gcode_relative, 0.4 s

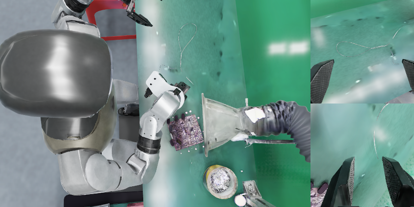R 233 68 64, 34 43 -83, 59 60 55, 32. L 165 277 164, 76 -32 -57, -37 -93 2, 82. Camera 147 -83 741, 1 16 -99, 100 -5 0

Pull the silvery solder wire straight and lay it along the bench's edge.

T1 G91 G1 X17.1 Y11.7 Z-7.3 A-4.7 B-2.1 C-1.1 S31.5
